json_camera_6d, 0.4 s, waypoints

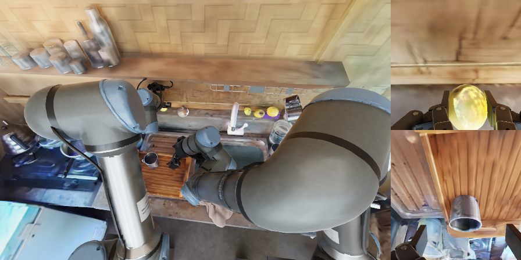R -116 124 815, -54 34 77, -21 83 -52, 87. L -192 -142 1014, 10 -1 100, 99 6 -10, 42. Camera 1055, -4 -58 -82
{"right": {"position": [-0.116, 0.124, 0.815], "rotation": [0.815, 0.441, 0.376, -0.210, 0.829, -0.518], "gripper": 0.087}, "left": {"position": [-0.192, -0.142, 1.014], "rotation": [0.060, -0.998, -0.016, 0.994, 0.061, -0.096], "gripper": 0.042}}

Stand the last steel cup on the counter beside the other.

{"right": {"position": [-0.197, 0.134, 0.849], "rotation": [0.790, 0.498, 0.358, -0.256, 0.798, -0.546], "gripper": 0.087}, "left": {"position": [-0.192, -0.142, 1.014], "rotation": [0.058, -0.998, -0.015, 0.994, 0.059, -0.095], "gripper": 0.002}}
